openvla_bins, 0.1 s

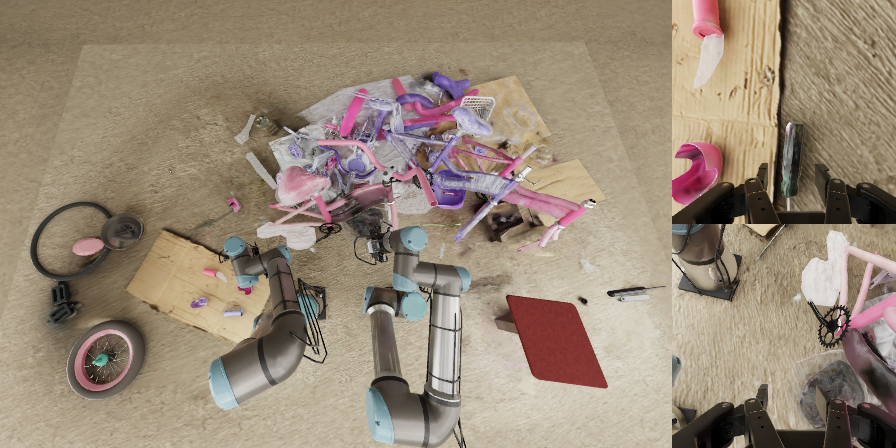R 146 90 988, -28 16 95, -20 -97 10, 54. L -411 201 1180, -8 39 92, 34 -86 39, 52. Camera 1248, 2 -25 -97

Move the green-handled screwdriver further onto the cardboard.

128 128 128 128 128 128 158 128 128 128 128 128 128 153
